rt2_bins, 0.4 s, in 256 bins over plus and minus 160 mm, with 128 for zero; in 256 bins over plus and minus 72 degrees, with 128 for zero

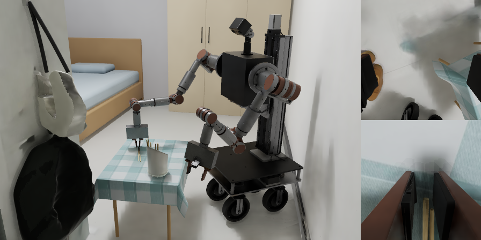R 576 -292 17, -2 -13 -99, -97 23 -1, 14. L 460 444 160, 24 0 -97, 60 -78 15, 72. Camera 988 1678 923, -32 -88 -34, -94 34 0

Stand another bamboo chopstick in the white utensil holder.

0 129 132 127 128 128 128 221 128 128 128 128 128 128 0
